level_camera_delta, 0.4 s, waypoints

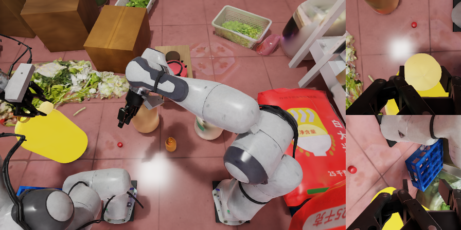R -230 737 338, -46 69 -56, -30 -72 -63, 50. L -523 632 362, 26 96 7, -4 8 -100, 53. Camera 1107, -2 89 46, 100 2 0

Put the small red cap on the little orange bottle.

R467522510515497480501 L433503496498499505460
